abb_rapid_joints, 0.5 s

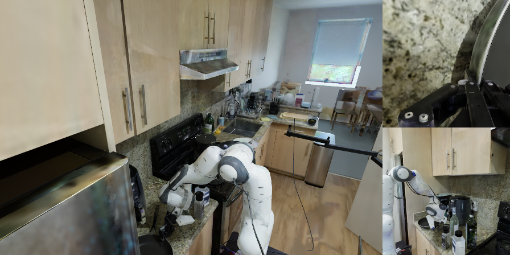R joints -3 6 4 -146 61 141 -45, 448 100 28, 7 57 -82, 10 82 57, 6. Camera -90 722 1021, 46 -80 -37, -87 -50 0
MoveAbsJ [-3.3,5.7,4.2,-145.7,61.1,140.5,-45.3], vmax, fine, tool0;
g_MoveTo 5.5;

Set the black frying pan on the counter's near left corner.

MoveAbsJ [-3.5,6.8,4.8,-145.3,63.6,140.2,-46.7], vmax, fine, tool0;
g_MoveTo 0.1;
